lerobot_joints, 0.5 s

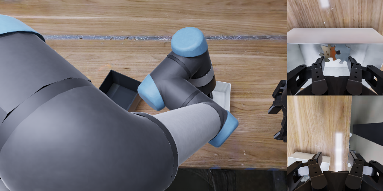R joints -200 -109 130 -112 -90 69, 354 -239 183, 0 0 -100, -100 0 0, 56. L joints -224 -63 112 -151 -107 -125, 475 -117 42, -6 -34 -94, 98 -18 0, 46. Camera 92 77 796, 48 0 -88, 1 -100 0
{"right_j1.pos": -200.3, "right_j2.pos": -109.0, "right_j3.pos": 130.4, "right_j4.pos": -111.6, "right_j5.pos": -90.0, "right_j6.pos": 69.5, "right_grip.pos": 66, "left_j1.pos": -223.5, "left_j2.pos": -62.6, "left_j3.pos": 111.8, "left_j4.pos": -150.6, "left_j5.pos": -106.9, "left_j6.pos": -125.0, "left_grip.pos": 54}

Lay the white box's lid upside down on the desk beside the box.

{"right_j1.pos": -200.3, "right_j2.pos": -109.0, "right_j3.pos": 130.4, "right_j4.pos": -111.6, "right_j5.pos": -90.0, "right_j6.pos": 69.5, "right_grip.pos": 66, "left_j1.pos": -223.8, "left_j2.pos": -61.2, "left_j3.pos": 112.6, "left_j4.pos": -152.7, "left_j5.pos": -106.4, "left_j6.pos": -125.6, "left_grip.pos": 68}
